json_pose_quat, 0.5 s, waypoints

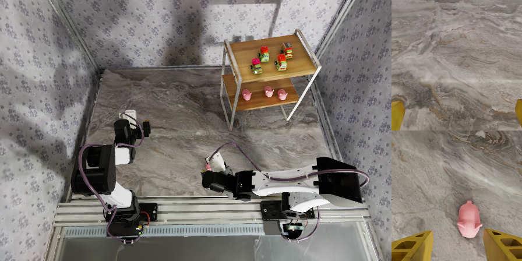R 147 -12 76, 62 35 -71, 45 -89 -5, 44. L 381 325 61, 87 4 -49, 4 -100 -2, 93. Camera -149 33 951, 48 1 -88, -1 -100 -2
{"right": {"position": [0.147, -0.012, 0.076], "rotation": [0.110, -0.900, -0.207, -0.367], "gripper": 0.044}, "left": {"position": [0.381, 0.325, 0.061], "rotation": [0.017, -0.862, -0.014, -0.506], "gripper": 0.093}}

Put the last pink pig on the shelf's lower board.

{"right": {"position": [0.149, -0.024, 0.073], "rotation": [0.083, -0.903, -0.211, -0.366], "gripper": 0.045}, "left": {"rotation": [0.017, -0.862, -0.013, -0.507]}}
